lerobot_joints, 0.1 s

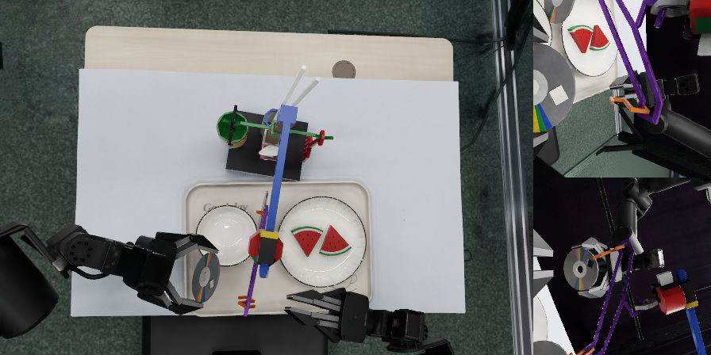R joints 24 -29 34 -71 -42 -51 67, 126 -93 153, 27 95 18, 94 -21 -28, 13. L joints -2 56 -47 -115 14 5 -54, 176 57 169, -28 -82 -50, -96 25 13, 80. Camera 298 16 867, 6 -8 -100, 1 -100 8
{"right_j1.pos": 24.4, "right_j2.pos": -29.4, "right_j3.pos": 33.6, "right_j4.pos": -71.2, "right_j5.pos": -42.4, "right_j6.pos": -51.0, "right_j7.pos": 67.5, "right_grip.pos": 13, "left_j1.pos": -1.9, "left_j2.pos": 56.0, "left_j3.pos": -47.1, "left_j4.pos": -115.3, "left_j5.pos": 13.9, "left_j6.pos": 4.8, "left_j7.pos": -53.9, "left_grip.pos": 75}

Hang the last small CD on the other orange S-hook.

{"right_j1.pos": 24.4, "right_j2.pos": -29.4, "right_j3.pos": 33.6, "right_j4.pos": -71.2, "right_j5.pos": -42.4, "right_j6.pos": -51.0, "right_j7.pos": 67.5, "right_grip.pos": 13, "left_j1.pos": 3.1, "left_j2.pos": 54.0, "left_j3.pos": -45.6, "left_j4.pos": -113.1, "left_j5.pos": 22.1, "left_j6.pos": -0.4, "left_j7.pos": -51.9, "left_grip.pos": 59}
